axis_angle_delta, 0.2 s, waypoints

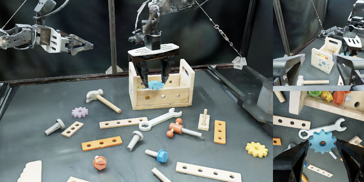R 95 -90 122, -1 -2 -100, 21 -98 2, 51. L 168 112 236, 41 -89 -22, -90 -43 8, 61. Camera -589 108 469, 87 -18 -47, -20 -98 0

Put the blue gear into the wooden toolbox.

right position: 2.9 -1.7 0.3; rotation: 0.11 -0.11 -0.99 4.3; gripper: 3.6
left rotation: 0.47 -0.35 -0.81 0.1
